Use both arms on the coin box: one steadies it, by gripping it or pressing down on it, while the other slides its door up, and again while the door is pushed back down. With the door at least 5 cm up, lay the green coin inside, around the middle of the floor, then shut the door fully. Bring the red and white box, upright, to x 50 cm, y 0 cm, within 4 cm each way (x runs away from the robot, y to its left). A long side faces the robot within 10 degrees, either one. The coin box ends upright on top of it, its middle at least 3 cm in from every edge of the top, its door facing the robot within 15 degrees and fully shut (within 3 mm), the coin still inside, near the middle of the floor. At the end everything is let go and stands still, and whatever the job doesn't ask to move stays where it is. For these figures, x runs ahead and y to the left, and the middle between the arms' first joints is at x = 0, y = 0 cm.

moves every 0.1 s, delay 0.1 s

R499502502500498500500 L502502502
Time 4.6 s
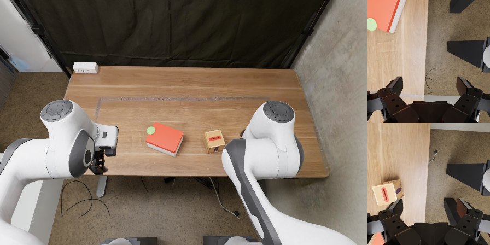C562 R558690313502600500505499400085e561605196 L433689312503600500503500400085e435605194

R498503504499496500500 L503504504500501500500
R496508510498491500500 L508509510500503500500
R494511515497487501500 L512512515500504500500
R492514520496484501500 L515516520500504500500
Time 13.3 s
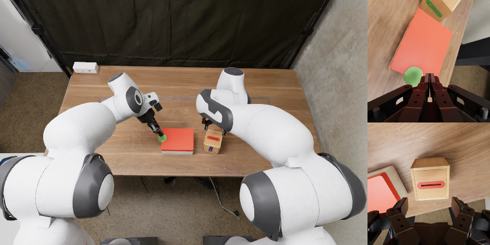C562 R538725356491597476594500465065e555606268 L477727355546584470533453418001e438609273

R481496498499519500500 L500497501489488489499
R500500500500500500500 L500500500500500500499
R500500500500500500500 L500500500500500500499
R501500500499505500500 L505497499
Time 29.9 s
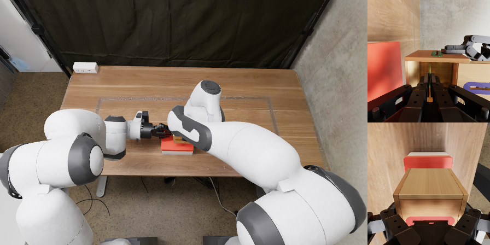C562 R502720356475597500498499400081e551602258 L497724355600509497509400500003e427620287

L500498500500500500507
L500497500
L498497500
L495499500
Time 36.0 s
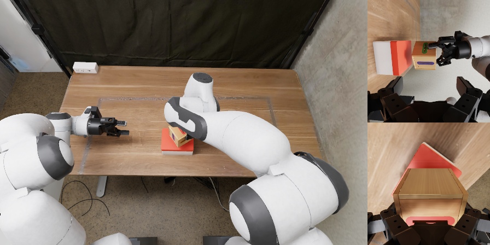C562 R500723355480597485560500420081e549606266 L442715356600509498509400500085e409622283

R495505501499481500490 L494498501
R495505502499481500490 L495499500
R496505502500481500490
R495504502500481500490 L501501500
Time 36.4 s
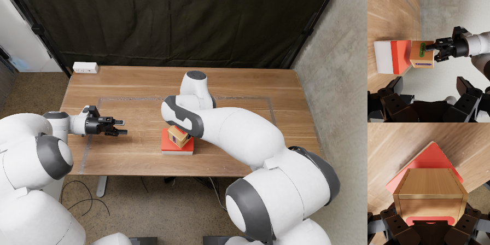C562 R499725356484597480578500437081e548608270 L440714356600509497509400500085e409622283

R495504502499481500490 L500501501
R495505502499481500490
R496505502499482500490
R496504501500482500490
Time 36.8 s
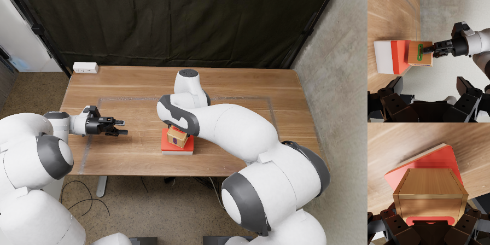C562 R497727356491597476593500464081e546610274 L441714356600509497509400500085e409622283

R496504501500481500490
R496504502500481500490
R496506501499484500490
R496506502499486500490
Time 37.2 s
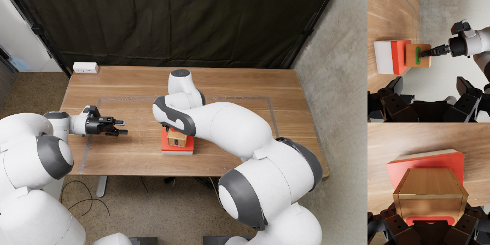C562 R496729356497597475599500488081e545612276 L441714357600509497509400500085e409622283

R498507501499492500490
R498507501500497500490
R499505500
R499504500
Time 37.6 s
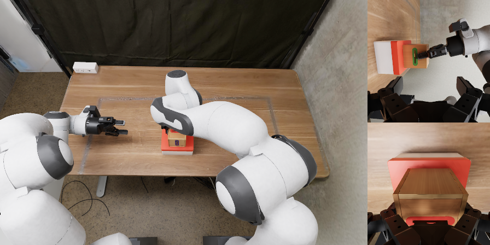C562 R495731356499597474600500498081e544614278 L441714357600509497509400500085e409622283

R499502500
hold
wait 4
R499501500500500500514
hold
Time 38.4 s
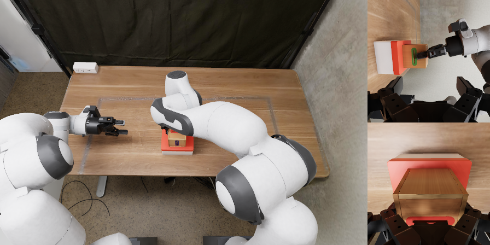C562 R495732356500597474600500498081e544614278 L441714357600509497509400500085e409622283

R499500500
R500499500
R501495501
R501492502
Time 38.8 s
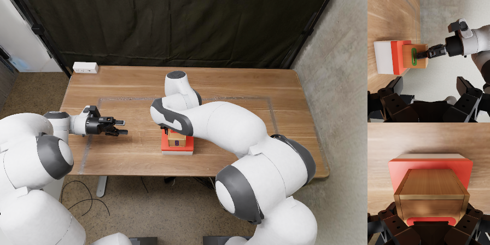C562 R495732356499597474600500498085e544614278 L441714357600509497509400500085e409622283

R501485503
R501481504
R501474505
R501471506
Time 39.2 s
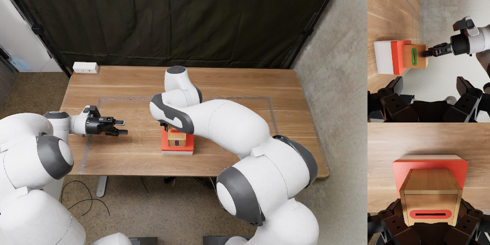C562 R495726358500597475600500498085e545613277 L441714357600509497509400500085e409622283

R500465508
R500462509
R500470507
R500481503
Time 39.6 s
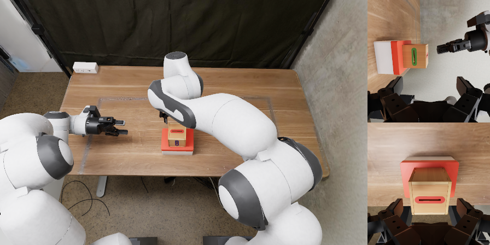C562 R495710363500597475600500498085e545612276 L441714357600509497509400500085e409622283

R500495500
hold
hold
hold
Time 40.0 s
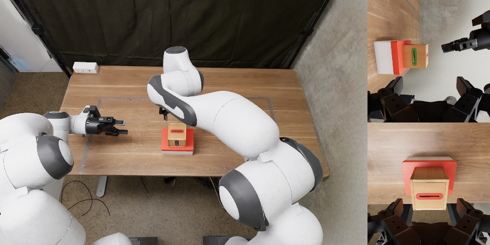C562 R495709363500597475600500498085e545612275 L441714357600509497509400500085e409622283

hold
hold
hold
hold
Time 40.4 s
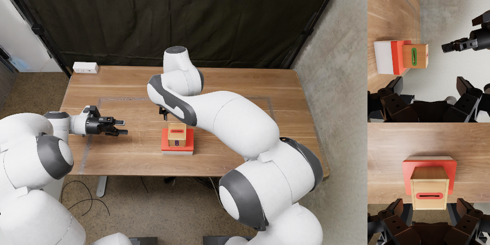C562 R495709363500597474600500498085e545612275 L441714357600509497509400500085e409622283

hold
hold
hold
hold
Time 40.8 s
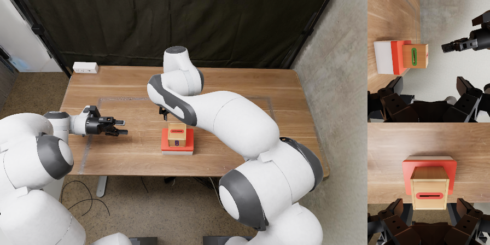C562 R495709363500597474600500498085e545612276 L441714357600509497509400500085e409622283

hold
hold
hold
hold
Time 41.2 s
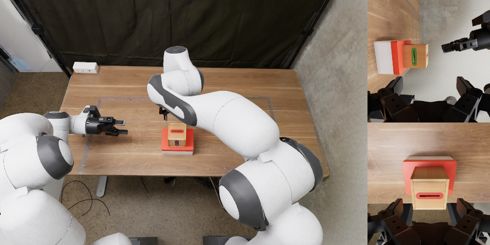C562 R495709363500597474600500498085e545612276 L441714357600509497509400500085e409622283

done
